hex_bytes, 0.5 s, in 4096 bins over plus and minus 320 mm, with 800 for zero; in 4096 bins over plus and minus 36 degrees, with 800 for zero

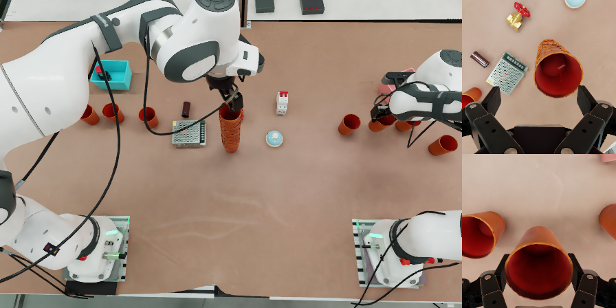R 556 941 455, -1 100 1, 100 1 -1, 69. L -33 700 407, 0 100 3, 62 2 -78, 88. Camera 1061, -1 95 32, 100 1 0

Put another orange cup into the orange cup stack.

7C95445D68698BA510ABF61F52A8DF80D7EF4D400D
